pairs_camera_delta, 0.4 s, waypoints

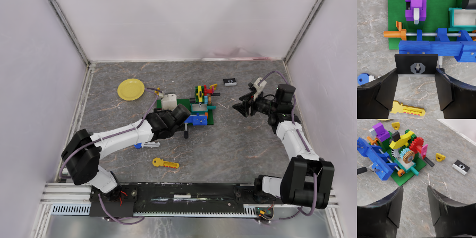R 253 -71 913, -71 -39 58, 66 -67 35, 46. L -34 16 951, 3 -30 95, 100 -4 -4, 65. Camera 962, -3 -48 -88

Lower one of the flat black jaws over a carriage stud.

R: position x=+0 y=+0 z=+0 rotation rx=+0.1 ry=+0.0 rz=+0.0 grip=-1 | L: position x=-3 y=+6 z=+5 rotation rx=-0.4 ry=-0.8 rz=+0.9 grip=-40
